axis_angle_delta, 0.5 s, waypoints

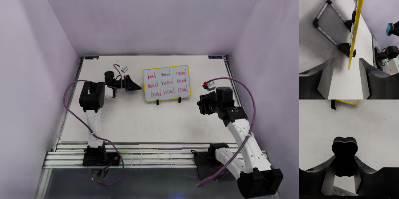R 239 -251 166, 67 25 -70, 34 -94 -1, 30. L 433 106 76, 19 -98 -6, -55 -16 82, 45. Camera -185 23 952, 51 1 -86, 0 -100 -2

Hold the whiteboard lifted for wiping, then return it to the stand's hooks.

right gripper: 2.3
left position: 0.1 0.0 1.0; rotation: -0.23 -0.78 -0.58 3.4; gripper: 4.5
